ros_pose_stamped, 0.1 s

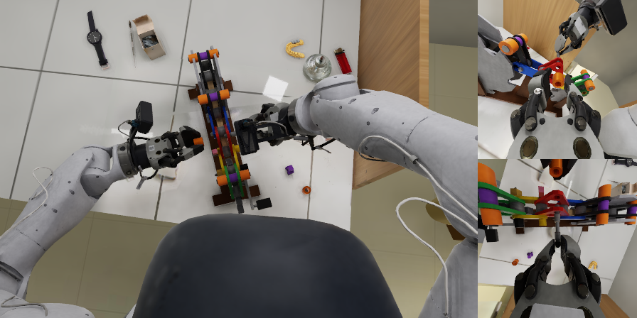R 428 7 210, 1 59 -81, 91 34 25, 10. L 382 133 203, 36 -93 1, -81 -31 50, 23. Camera 177 14 1030, 21 2 -98, 11 -99 0
right_pose: {position: {x: 0.4281, y: 0.0071, z: 0.2101}, orientation: {x: -0.512, y: -0.801, z: -0.263, w: 0.165}}
right_gripper: {position: 0.0099}
left_pose: {position: {x: 0.3824, y: 0.1325, z: 0.2028}, orientation: {x: 0.663, y: -0.233, z: 0.463, w: 0.540}}
left_gripper: {position: 0.0228}

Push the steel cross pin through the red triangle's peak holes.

right_pose: {position: {x: 0.4268, y: 0.0098, z: 0.2100}, orientation: {x: -0.512, y: -0.801, z: -0.263, w: 0.165}}
right_gripper: {position: 0.0000}
left_pose: {position: {x: 0.3822, y: 0.1323, z: 0.2029}, orientation: {x: 0.663, y: -0.233, z: 0.463, w: 0.540}}
left_gripper: {position: 0.0000}
